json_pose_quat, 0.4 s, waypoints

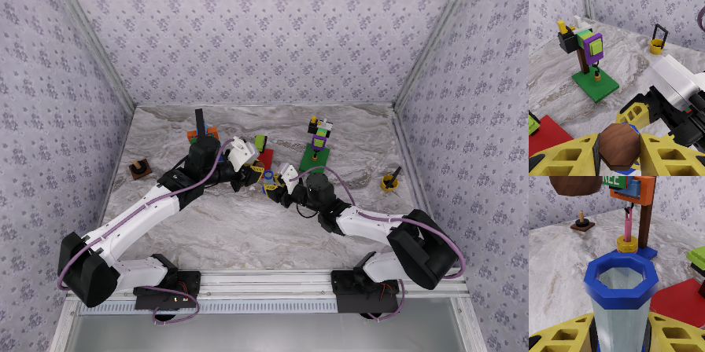R 272 -13 164, 53 81 -25, 84 -55 0, 27. L 268 18 260, 40 -81 -43, -89 -46 2, 24. Camera -169 -1 957, 50 0 -86, 0 -100 -1
{"right": {"position": [0.272, -0.013, 0.164], "rotation": [0.291, -0.694, -0.377, -0.540], "gripper": 0.027}, "left": {"position": [0.268, 0.018, 0.260], "rotation": [0.288, 0.724, -0.434, 0.451], "gripper": 0.024}}

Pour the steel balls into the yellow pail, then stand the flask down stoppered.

{"right": {"gripper": 0.015}, "left": {"position": [0.265, 0.019, 0.275], "rotation": [0.345, 0.688, -0.481, 0.420], "gripper": 0.013}}
